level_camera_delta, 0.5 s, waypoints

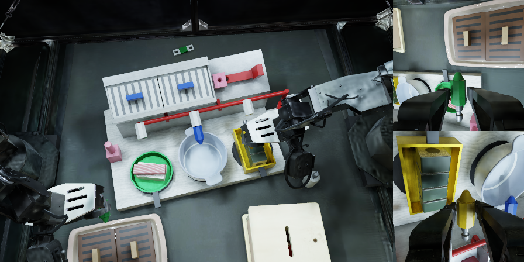R 107 688 299, -42 90 5, -85 -38 -36, 21. L -200 638 130, 39 92 2, -91 39 -10, 21. Camera 805, -2 91 42, 100 2 0

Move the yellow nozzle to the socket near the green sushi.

R514516514500499498479 L497512502504500502479
